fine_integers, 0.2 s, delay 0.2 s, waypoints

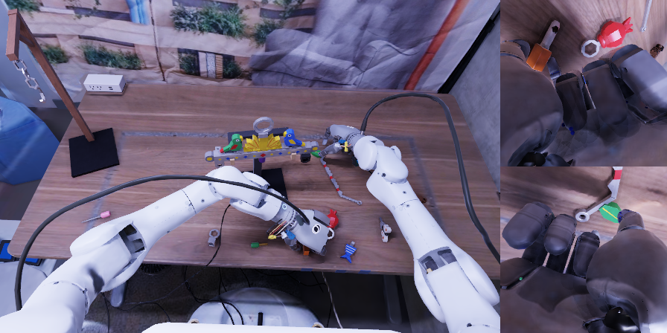R 714 -193 42, 9 27 -96, -94 33 1, 39, tips -52 -140 241, -48 -186 240, -19 -135 143, 4 -133 146, 21 -137 140. L 376 -124 14, 35 -3 -94, 0 -100 3, 27, tips -80 148 216, -80 183 216, -35 141 113, -14 141 110, 7 145 107. Camera 30 10 881, 58 4 -81, 6 -100 0
71367,-19348,4203,-16779,23679,2493,3880,-5226,-13996,24064,-4795,-18633,24012,-1881,-13519,14332,427,-13264,14611,2118,-13676,13966,37611,-12411,1410,30620,16,5527,2685,-7999,14787,21585,-7962,18332,21644,-3503,14150,11336,-1358,14129,10956,712,14507,10727

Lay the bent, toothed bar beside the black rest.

71515,-18702,2134,-16912,23765,1983,4106,-5219,-14014,24060,-4785,-18603,24006,-1879,-13514,14339,430,-13258,14624,2118,-13675,13967,37679,-12436,1520,30588,168,5557,2969,-7991,14802,21581,-7954,18314,21640,-3503,14150,11336,-1360,14134,10948,710,14517,10714
